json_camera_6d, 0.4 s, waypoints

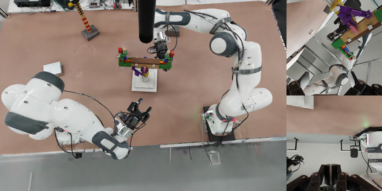R 151 -177 1041, 23 97 -2, 97 -23 10, 28. L 20 43 930, 62 -77 11, -60 -57 -55, 84. Camera 1164, 0 -29 -96
{"right": {"position": [0.151, -0.177, 1.041], "rotation": [-0.096, 0.039, 0.995, 0.968, -0.229, 0.102], "gripper": 0.028}, "left": {"position": [0.020, 0.043, 0.930], "rotation": [-0.494, -0.277, 0.824, -0.605, -0.572, -0.554], "gripper": 0.084}}

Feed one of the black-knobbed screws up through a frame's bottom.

{"right": {"position": [0.150, -0.169, 1.040], "rotation": [-0.130, 0.017, 0.991, 0.955, -0.265, 0.130], "gripper": 0.000}, "left": {"position": [0.020, 0.043, 0.930], "rotation": [-0.493, -0.278, 0.824, -0.604, -0.572, -0.555], "gripper": 0.084}}
